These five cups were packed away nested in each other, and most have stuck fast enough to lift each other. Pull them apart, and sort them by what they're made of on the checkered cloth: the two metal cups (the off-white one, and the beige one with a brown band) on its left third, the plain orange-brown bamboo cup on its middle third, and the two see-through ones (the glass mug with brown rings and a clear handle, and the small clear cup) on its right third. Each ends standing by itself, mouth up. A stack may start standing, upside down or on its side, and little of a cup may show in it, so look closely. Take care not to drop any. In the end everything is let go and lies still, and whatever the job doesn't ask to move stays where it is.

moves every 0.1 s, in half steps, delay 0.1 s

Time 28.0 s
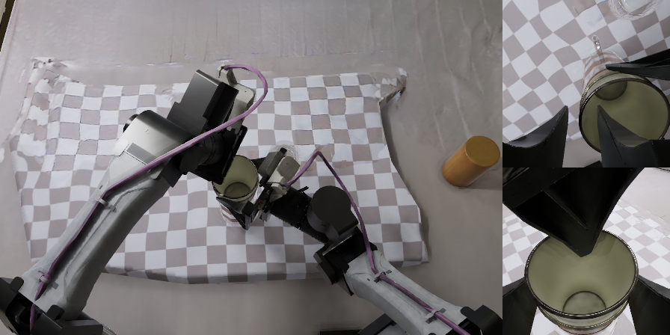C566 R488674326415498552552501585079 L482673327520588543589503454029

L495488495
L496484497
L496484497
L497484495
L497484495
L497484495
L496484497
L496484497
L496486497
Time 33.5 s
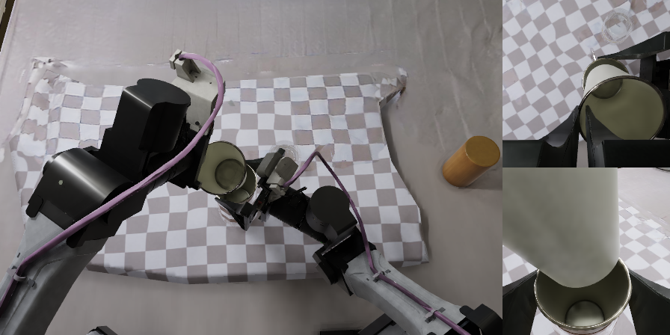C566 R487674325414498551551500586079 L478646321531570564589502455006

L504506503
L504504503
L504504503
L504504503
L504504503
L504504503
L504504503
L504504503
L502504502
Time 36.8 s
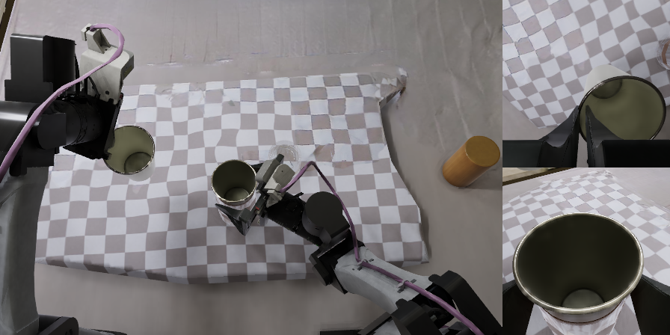C566 R487684327415499552552501585086 L438653330509585552593511465006

R492492501 L456532500492502497496
R492490501 L462530494495504495496
R492490501 L457536492495502493496
R492490501 L443548486491500493496
R492490501 L461532488495502493496
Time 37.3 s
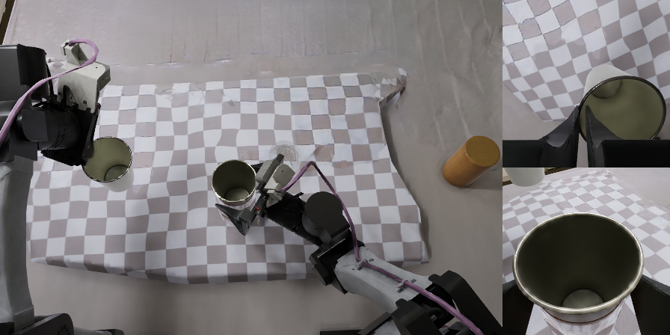C566 R487684327415499552552501585086 L427661330507588547594510468006

R492486501 L466532487497502492496
R494482501 L462536484499502492496
R494478499 L453548477495500491496
R494476499 L451554475496500489496
R494470501506498503500 L455558475496500489496
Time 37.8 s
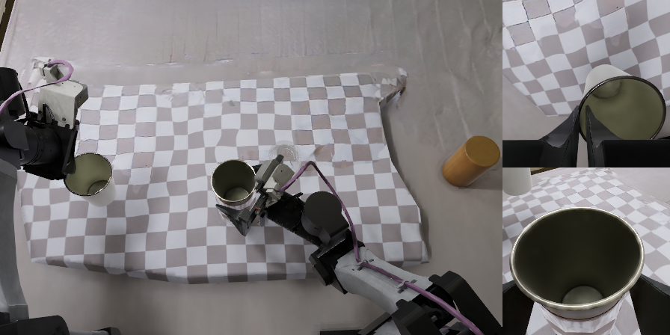C566 R487686326415503552553503585086 L414673327507590542595507471006

R493460503509500507500 L469544479499502490496
R493458503511500508500 L479542481499502490496
R493456503511500508500 L484542484501502490496
R493456503511500508500 L492528487501502490496
R493456503511500508500 L499530492503502490496
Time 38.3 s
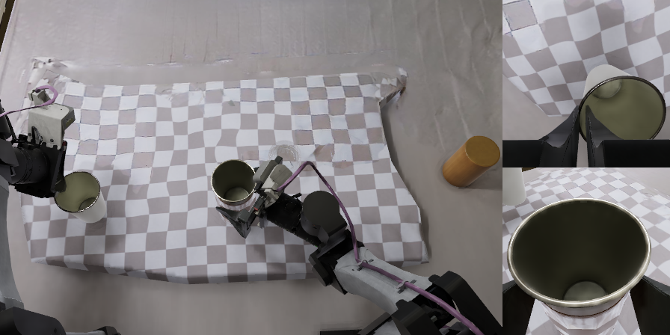C566 R487687326415504552552503585086 L407684323508592539596504472006

R495456505511500508500 L503530496505502493496
R495456505511500508500 L505528495503502492496
R495456505511500508500 L505526493501502492496
R495456505511500508500 L505520497503500492496
R495456505511500508500 L505512497503500492496
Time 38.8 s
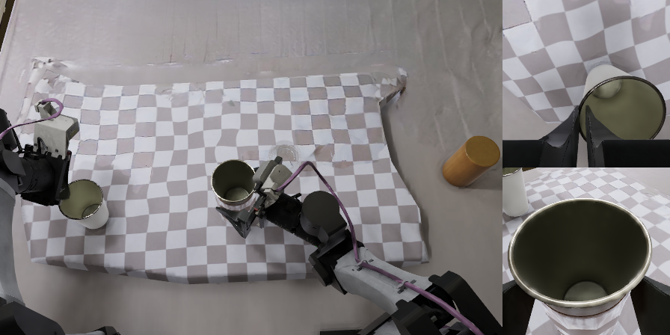C566 R487687326415504552552503585086 L407691323508591540596504471006

R495458505511500508500 L507506497503500490496
R495462505509500507500 L507510497501500492496
R495470505507500505500 L507512497499500492496
R495472505507500505500 L507516497499500492496
R495472505507500505500 L505518497499500492496
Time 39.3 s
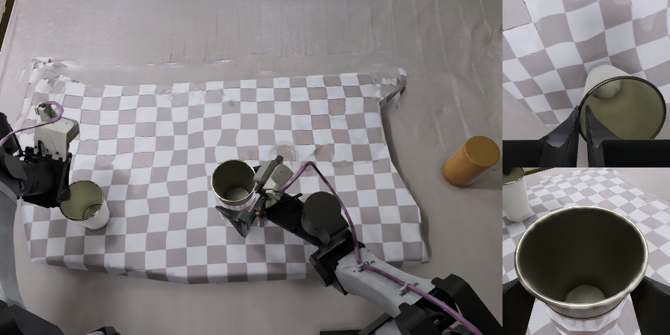C566 R487685326415501552552502585086 L407691323508590542596505471006

R495474505505500505500 L507520497497500492496
R495474505506500503500 L505514495495500491496
R495474505505500505500 L505508495495500491496
R495476505505500505500 L505506497495500491496
R495478505506500503500 L505504497495500491496
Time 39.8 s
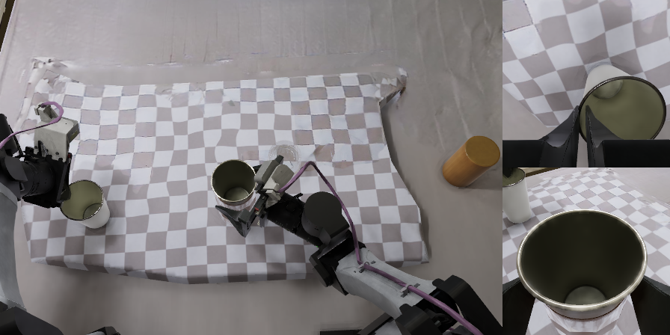C566 R487684326415501552552502585086 L407691323508590543596505471006

R495478505506500503500 L505504497497500492496
R495478505506500503500 L505504497497500492496
R495478505506500503500 L505506497495500491496
R495478505506500503500 L505506497495500491496
R495478505506500503500 L505504497497500492496
R495478505506500503500 L505504497495500491496
R495482503 L505506497495500491496
R497488504 L505506497497500492496
R500496502 L505506497497500492496
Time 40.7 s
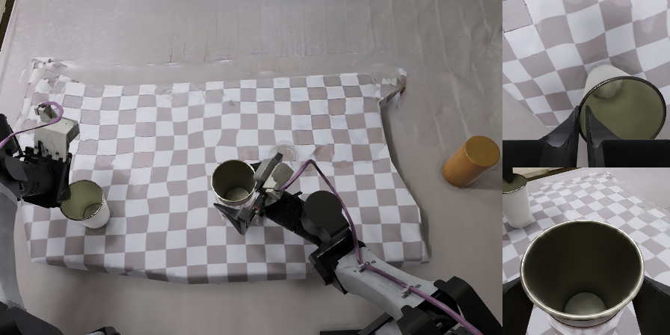C566 R486682326415499552552501585086 L407691323508590543596505471006

L505506497495500491496
L505506497495500491496
L505506497495500491496
L505504497497500492496
L505506497497500492496
L505506497495500491496
L505506497495500491496
L505506497495500491496
L505506497495500491496
L505506497497500492496
L504504501499500494496
L504502503
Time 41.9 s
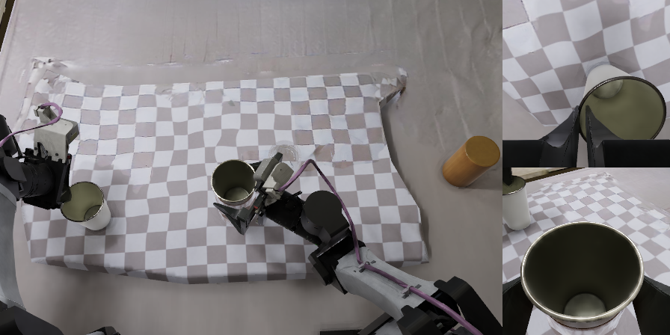C566 R486682326415499552552501585086 L407691322510590542596503472006

L504502503
L504502503
L504504503
L502502502
L502502502
L502502502
L502502502
L502502502
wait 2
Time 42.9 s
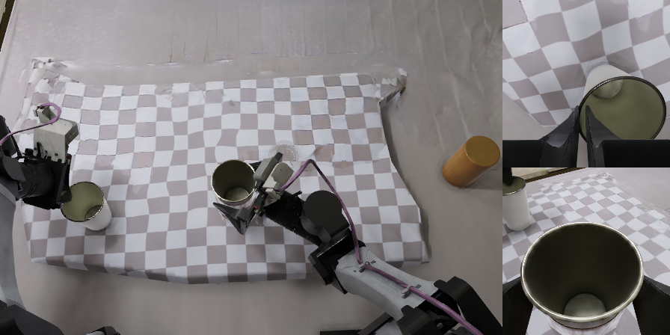C566 R486682326415499552552501585086 L407691322511590542596502472006

hold
hold
hold
hold
R502500498 L498500500500500500524
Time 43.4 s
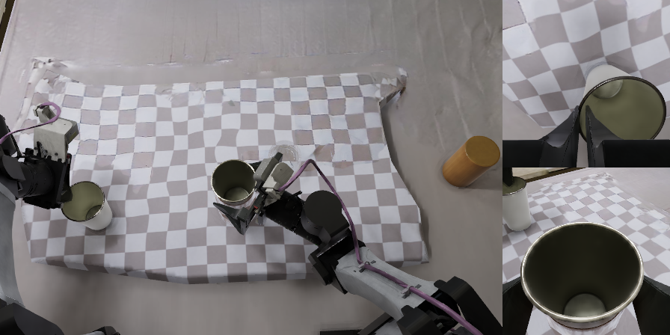C566 R486682326415499552552501585086 L407691322511590542596501472006

R504500499 L498498498500500500524
R507500497 L498498498500500500517
R507500495 L496494499
R505504493 L496480501
R503508492 L496466501
